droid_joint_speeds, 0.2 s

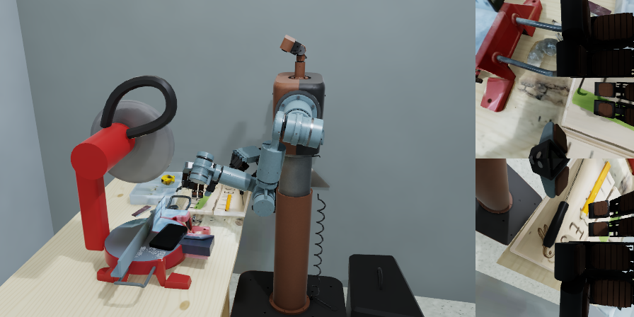R joints 88 -80 10 95 -92 -47 -90, 226 -48 86, 1 7 -100, -99 -16 -2, 47, tips -74 -71 110, -82 -128 117, -59 -139 115, -14 -81 62, 6 -92 53. L joints -100 -99 -97 102 -44 -89 -101, 374 144 85, -9 48 -87, 66 -63 -41, 58, tips -75 73 109, -83 140 115, -59 152 113, -12 83 62, 8 92 53. Camera -7 1768 850, 13 -93 -34, -99 -14 0

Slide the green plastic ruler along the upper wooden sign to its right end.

[0.01, 0.01, 0.00, 0.01, 0.05, 0.07, -0.05, 0.68, 0.000, 0.000, 0.000, 0.000, 0.000, 0.000, 0.000, 0.000, 0.000, 0.000, 0.000, 0.000, 0.000, 0.000, 0.000, -0.08, -0.02, 0.01, -0.10, 0.07, -0.03, -0.03, 0.61, 0.000, 0.000, 0.000, 0.000, 0.000, 0.000, 0.000, 0.000, 0.000, 0.000, 0.000, 0.000, 0.000, 0.000, 0.000]
